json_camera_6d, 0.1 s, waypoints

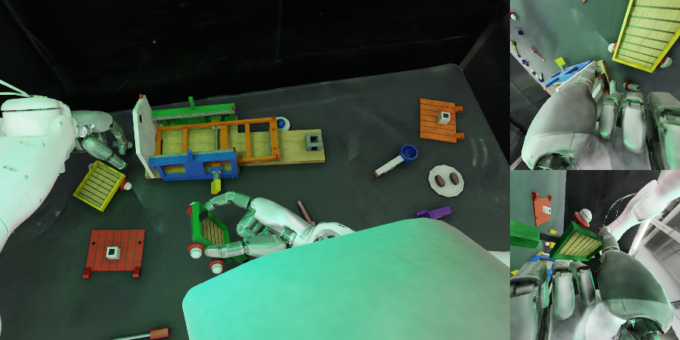R -70 108 637, -95 29 8, 14 65 -75, 68, tips -55 -58 201, -57 -145 201, -25 -78 97, -5 -81 92, 14 -86 82. L -281 -24 808, 27 63 73, -29 -67 68, 32, tips -48 74 196, -47 114 196, -27 76 99, -5 78 94, 13 84 84. Camera 799, 0 -42 -91
{"right": {"position": [-0.070, 0.108, 0.637], "rotation": [0.266, 0.703, 0.659, 0.135, 0.650, -0.748], "gripper": 0.068, "thumb": [-0.055, -0.058, 0.201], "index": [-0.057, -0.145, 0.201], "middle": [-0.025, -0.078, 0.097], "ring": [-0.005, -0.081, 0.092], "little": [0.014, -0.086, 0.082]}, "left": {"position": [-0.281, -0.024, 0.808], "rotation": [-0.918, 0.395, -0.003, -0.291, -0.671, 0.682], "gripper": 0.032, "thumb": [-0.048, 0.074, 0.196], "index": [-0.047, 0.114, 0.196], "middle": [-0.027, 0.076, 0.099], "ring": [-0.005, 0.078, 0.094], "little": [0.013, 0.084, 0.084]}}

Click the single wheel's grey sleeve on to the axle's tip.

{"right": {"position": [-0.069, 0.107, 0.638], "rotation": [0.266, 0.704, 0.659, 0.135, 0.650, -0.748], "gripper": 0.055, "thumb": [-0.056, -0.057, 0.201], "index": [-0.057, -0.145, 0.201], "middle": [-0.025, -0.078, 0.097], "ring": [-0.005, -0.081, 0.092], "little": [0.014, -0.086, 0.082]}, "left": {"position": [-0.288, -0.057, 0.843], "rotation": [-0.957, 0.283, -0.071, -0.279, -0.819, 0.501], "gripper": 0.034, "thumb": [-0.048, 0.074, 0.196], "index": [-0.046, 0.113, 0.196], "middle": [-0.027, 0.076, 0.099], "ring": [-0.005, 0.078, 0.094], "little": [0.013, 0.084, 0.084]}}
